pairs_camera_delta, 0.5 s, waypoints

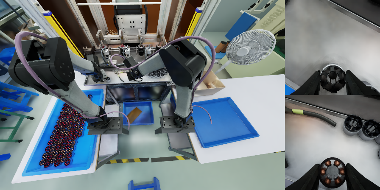R -80 -162 666, -24 -15 96, 92 -34 18, 34. L -352 -143 673, -32 0 95, 82 -50 28, 32. Camera 565, 1 -47 -88

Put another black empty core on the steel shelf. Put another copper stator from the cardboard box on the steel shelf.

R: position x=-13 y=+13 z=+25 rotation rx=+1.1 ry=-1.4 rz=-0.8 grip=-6 | L: position x=+0 y=+0 z=+0 grip=-5
